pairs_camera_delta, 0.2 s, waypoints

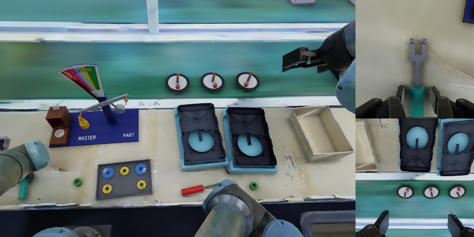R 308 -126 525, -6 4 100, -100 0 -6, 88. L -558 215 764, -3 53 85, 98 -17 14, 43. Camera 799, 4 -53 -85

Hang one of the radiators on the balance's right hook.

R: position x=-2 y=+0 z=+2 grip=-4 | L: position x=+0 y=+0 z=+0 grip=-1
